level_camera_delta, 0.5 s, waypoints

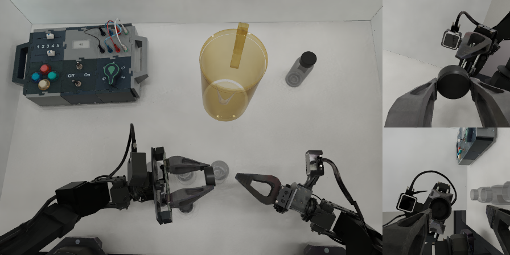R 80 607 51, -88 14 45, 17 98 3, 66. L 5 589 54, 99 1 15, 15 -26 -95, 39. Camera 835, -4 96 26, 100 4 0

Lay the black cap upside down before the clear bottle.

R466470486468511515501 L500498503501500499489
